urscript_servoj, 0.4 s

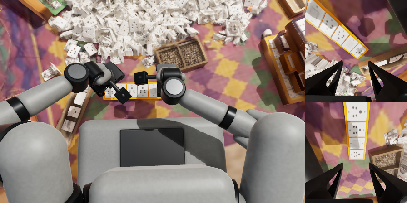R joints -8 34 -59 -118 -67 61 -82, 325 -57 93, 0 1 -100, 100 -1 0, 69. L joints -22 56 -58 -114 -52 2 -66, 333 148 96, 1 -1 -100, -67 75 -1, 68. Camera 86 21 939, 21 -4 -98, -3 -100 3
servoj([-0.1319, 0.5861, -1.0234, -2.0592, -1.1773, 1.0718, -1.4398]) # right
rq_move(60) # right
servoj([-0.3794, 0.9828, -1.0159, -1.9928, -0.9128, 0.0300, -1.1578]) # left
rq_move(62) # left

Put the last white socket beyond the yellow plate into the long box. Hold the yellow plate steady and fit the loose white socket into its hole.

servoj([-0.1644, 0.6014, -1.0446, -2.0732, -1.1561, 1.0826, -1.4310]) # right
rq_move(55) # right
servoj([-0.3854, 0.9990, -1.0188, -2.0106, -0.9021, 0.0382, -1.1657]) # left
rq_move(58) # left
